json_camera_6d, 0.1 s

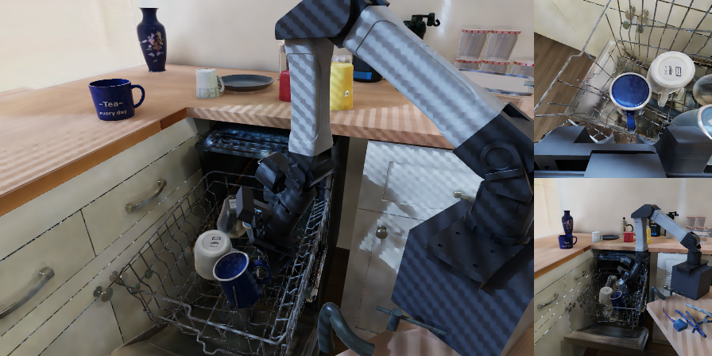R 18 188 692, -48 81 34, -10 -44 89, 42. Camera 261, 0 -88 -47
{"arm": {"position": [0.018, 0.188, 0.692], "rotation": [-0.872, -0.395, -0.289, -0.099, -0.436, 0.894], "gripper": 0.042}}

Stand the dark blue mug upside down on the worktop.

{"arm": {"position": [0.003, 0.200, 0.706], "rotation": [-0.860, -0.408, -0.308, -0.091, -0.471, 0.878], "gripper": 0.042}}
